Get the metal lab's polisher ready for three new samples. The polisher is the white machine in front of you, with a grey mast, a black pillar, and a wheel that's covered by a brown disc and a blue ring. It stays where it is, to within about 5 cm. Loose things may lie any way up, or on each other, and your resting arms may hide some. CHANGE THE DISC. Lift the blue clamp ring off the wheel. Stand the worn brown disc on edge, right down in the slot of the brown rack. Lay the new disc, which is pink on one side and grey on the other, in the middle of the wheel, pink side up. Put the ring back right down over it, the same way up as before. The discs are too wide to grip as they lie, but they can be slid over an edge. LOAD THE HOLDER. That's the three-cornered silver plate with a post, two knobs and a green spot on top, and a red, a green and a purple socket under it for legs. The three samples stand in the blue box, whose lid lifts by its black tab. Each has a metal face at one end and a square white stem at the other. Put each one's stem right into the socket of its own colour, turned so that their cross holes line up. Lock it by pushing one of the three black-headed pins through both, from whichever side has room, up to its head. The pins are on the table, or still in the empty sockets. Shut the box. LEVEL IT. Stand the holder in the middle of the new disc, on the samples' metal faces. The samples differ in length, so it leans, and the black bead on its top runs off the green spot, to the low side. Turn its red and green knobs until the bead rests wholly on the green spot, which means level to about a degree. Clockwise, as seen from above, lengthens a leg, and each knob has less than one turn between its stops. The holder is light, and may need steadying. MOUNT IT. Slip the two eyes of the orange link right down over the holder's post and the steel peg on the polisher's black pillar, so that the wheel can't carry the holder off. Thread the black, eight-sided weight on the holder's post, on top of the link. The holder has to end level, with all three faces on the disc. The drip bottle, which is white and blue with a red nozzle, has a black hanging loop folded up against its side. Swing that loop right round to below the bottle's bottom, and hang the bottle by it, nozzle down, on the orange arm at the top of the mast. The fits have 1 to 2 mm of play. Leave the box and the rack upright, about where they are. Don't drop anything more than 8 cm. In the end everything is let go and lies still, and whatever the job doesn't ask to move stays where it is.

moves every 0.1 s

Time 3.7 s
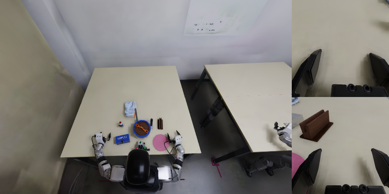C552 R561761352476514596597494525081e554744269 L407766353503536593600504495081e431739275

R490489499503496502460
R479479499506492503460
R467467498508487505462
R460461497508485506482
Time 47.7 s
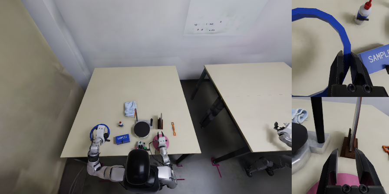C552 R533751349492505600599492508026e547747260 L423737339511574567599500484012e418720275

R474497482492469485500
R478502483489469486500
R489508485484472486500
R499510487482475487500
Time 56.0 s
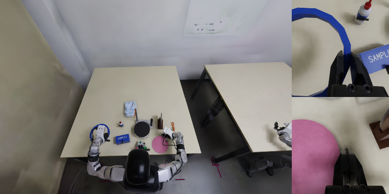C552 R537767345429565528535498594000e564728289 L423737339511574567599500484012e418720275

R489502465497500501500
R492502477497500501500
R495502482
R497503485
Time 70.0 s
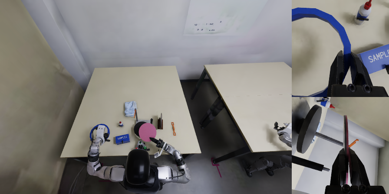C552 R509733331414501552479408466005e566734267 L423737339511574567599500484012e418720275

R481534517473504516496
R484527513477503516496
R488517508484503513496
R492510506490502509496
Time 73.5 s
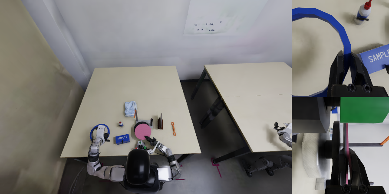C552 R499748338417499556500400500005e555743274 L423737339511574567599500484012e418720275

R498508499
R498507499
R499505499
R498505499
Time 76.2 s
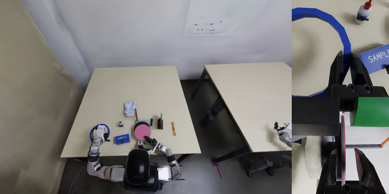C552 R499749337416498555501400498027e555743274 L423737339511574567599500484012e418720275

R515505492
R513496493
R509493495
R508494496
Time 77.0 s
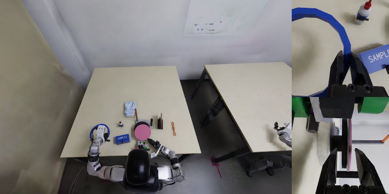C552 R506752333417502556498400500028e559740269 L423737339511574567599500484012e418720275

R506494498
R504494499
R502495501
R502495501
R502495501
R502496501
R502496501
R502496501
R502496501
R502496501
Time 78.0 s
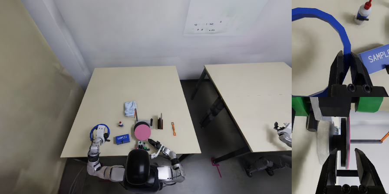C552 R506752332417501556499400500028e560740269 L423737339511574567599500484012e418720275

R502496501
R501498500
R501498500
R501498500
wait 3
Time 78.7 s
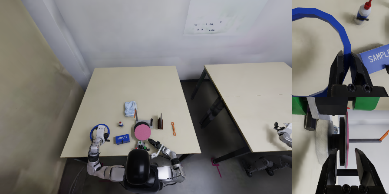C552 R507751333417500556500400500028e560740268 L423737339511574567599500484012e418720275

hold
hold
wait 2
R500500500500500500473
R500500500500500500473
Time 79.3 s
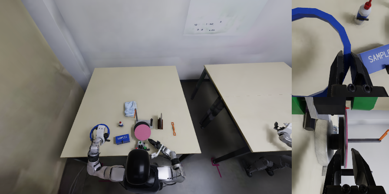C552 R507751333417500556500400499016e560740268 L423737339511574567599500484012e418720275

R500500500500500500485
hold
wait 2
R497500499
R495500497
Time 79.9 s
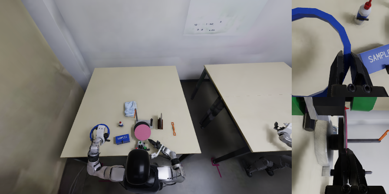C552 R506750332417499556500400499000e559740268 L423737339511574567599500484012e418720275

R488499494
R483499492
R482499495
R485502499
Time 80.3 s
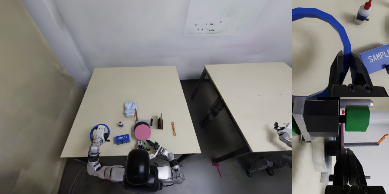C552 R502749330417498556502400499000e558741266 L423737339511574567599500484012e418720275

R490503506
R492503510
R494504513
R495506513
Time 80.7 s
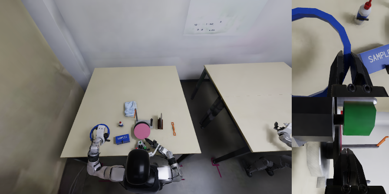C552 R500748334417497556501400497000e556742270 L423737339511574567599500484012e418720275

R495506513
R495506513497500498500
R496506511497500498500
R496507508
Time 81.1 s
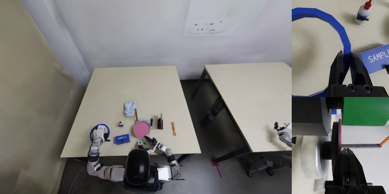C552 R498748338417498556501400498000e555743274 L423737339511574567599500484012e418720275

R497507504
R498507501
R500507496
R501507493
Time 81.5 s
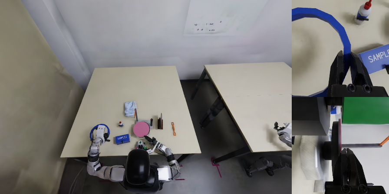C552 R498748338417498556502400498000e554743274 L423737339511574567599500484012e418720275

R501506491
R501505492
R501500493
R501500496
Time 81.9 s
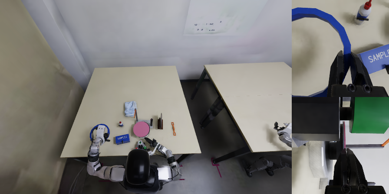C552 R499750336417500556500400501000e555743272 L423737339511574567599500484012e418720275

R500500499
hold
hold
R504493500495501506500 L513497497502505503490
R510487500490501512500 L526493495504510505490
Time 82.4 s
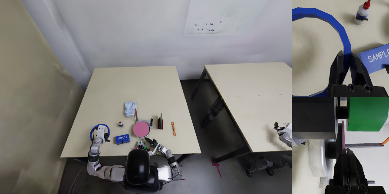C552 R499750336417500556501400501000e556743271 L423736339511573567599501483012e418720275

R517476503484504520500 L543491493505516506490
R521470505482505523500 L551490494505520506490
R527464508478508528500 L563492493504525505490
R532461511476509530500 L570494494504529505490
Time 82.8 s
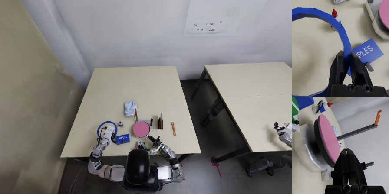C552 R507741337422493562526406522000e558741269 L439732338520569569592510463012e418720277

R536464511473510530500 L574499491501532503490
R538468510472510529500 L574503489499533502490e504486522
R539479506470509527500 L573507485496533501490e505484523
R539487502468508526500 L573510482494534500490
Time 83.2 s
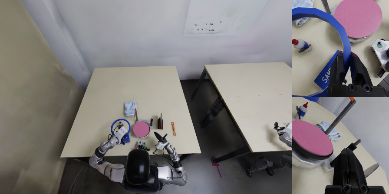C552 R521731340435493576561436547000e562737263 L467730335545569557567515428012e421715287

R541497499466508523500 L572512481492534499490
R542503497466509521500 L566514483492532501490e524495537
R546507499467512519500 L555514492493527502490e525491533
R550509500468515517500 L550515499492524502490
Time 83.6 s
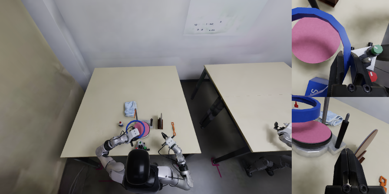C552 R534733340443509582577470557000e567731258 L488732330562572533538510408012e427713298

R550508502472517513500 L535515515494515501490
R549507503475517509500 L520515530498506501490
R541505505482516505500 L507516529
R533503504487513503500 L506515520
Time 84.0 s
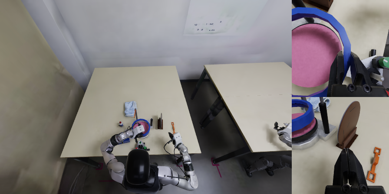C552 R550736340457530585589498546000e572723257 L497739337564574521527504404012e434713305

R522501503493509502500 L504507509
R517500502496506500500 L504502505
R514499502498505500500 L503498503
R515498502498505499500 L503497502
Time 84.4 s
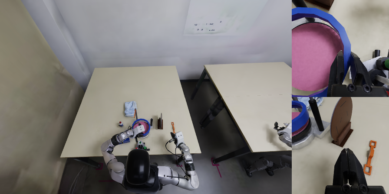C552 R554736341461534585591502541000e572722258 L497741338564574521526505404012e434713305

R513498502499505499500 L503497501
R510498502499503499500 L503497501
R508499501 L503496502
R507499501 L503496502
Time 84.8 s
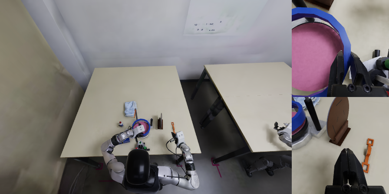C552 R555736341463536586592503539000e573721258 L497742338564574521526504404012e434714305

R506498501 L503496502
R506498501 L503496502
R506498501 L503496502
R506498501 L503496502
R506498501 L503496502
R506498501 L503496502
R505499501 L502496502
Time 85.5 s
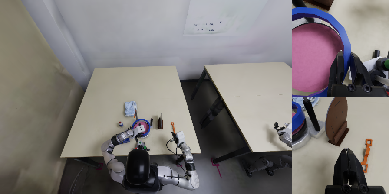C552 R556736341464535586593502538000e573721258 L498741338564574521526505404012e434714305

R503500501 L502496502
R502500500 L502497501
L501497501
L501498501
L501498501
L501498501
L501498500
L501498500
L501498500
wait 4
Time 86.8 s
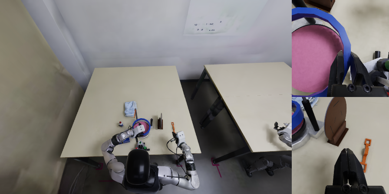C552 R557736341464535586593502538000e573721258 L498741338564573522526505404012e435714305

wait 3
L500503499
L499505498
L499505498
L499507497499499501490
L498509497
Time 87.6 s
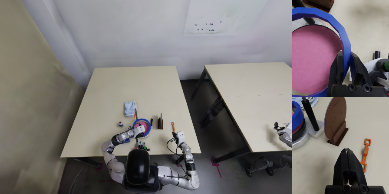C552 R557736341464535586593502537000e573721258 L498741338565573522526506404012e434714305

L498510497
L498510497
L499510499
L499510500
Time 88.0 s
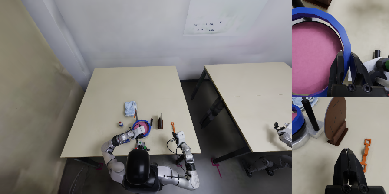C552 R557736341464535586593502537000e573721258 L498744337564574522526505404012e434716304

L499509502
L500507503
L501507504
L500509503
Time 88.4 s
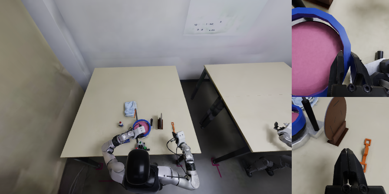C552 R557736341464535586593502537000e573721258 L498745338564573522527506404012e435716304

L499511501
L499510499
L499509500
L499510500
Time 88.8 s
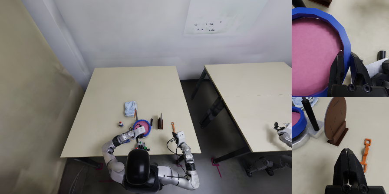C552 R557736341464535586593502537000e573721258 L498748338564574522527506404012e435717304

L499510499
L499510499
L499510499
L499509500
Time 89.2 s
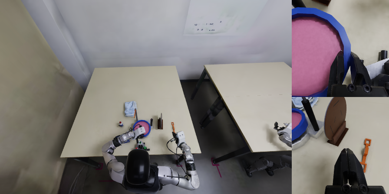C552 R557736341464536586593502537000e573721258 L499749338564573522526506404012e435718303

L499507499
L500500500500500500490
hold
hold
hold
